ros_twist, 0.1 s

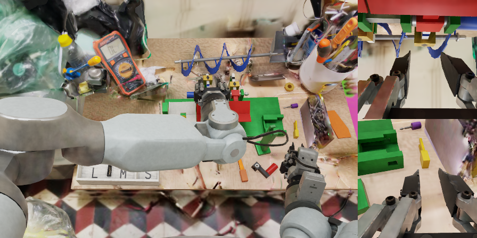R 420 -277 34, 83 -25 -49, -24 -97 8, 22. L 591 -30 108, 85 2 -52, -3 100 -1, 35. Camera 103 46 844, 44 1 -90, 1 -100 -1

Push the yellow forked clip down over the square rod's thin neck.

right_twist: {linear: {x: 0.058, y: -0.012, z: -0.041}, angular: {x: 0.00, y: 0.00, z: 0.00}}
right_gripper: {position: 0.022}
left_twist: {linear: {x: 0.000, y: 0.000, z: 0.000}, angular: {x: 0.00, y: 0.00, z: 0.00}}
left_gripper: {position: 0.036}
